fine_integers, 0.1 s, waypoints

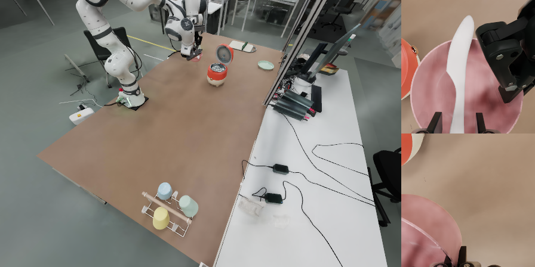R 266 -101 276, -25 52 -82, -53 -78 -33, 8. L 279 -32 303, 19 -17 -97, -65 -76 1, 37. Camera 854 -1135 871, -22 54 -81, 89 45 6
26551,-10138,27555,-25408,6623,5340,754,27922,-3244,30259,28388,-10406,3661,3702

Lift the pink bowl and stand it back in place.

26564,-10182,27534,-25367,6680,5357,1,27798,-3069,30956,28446,-10389,3687,3630
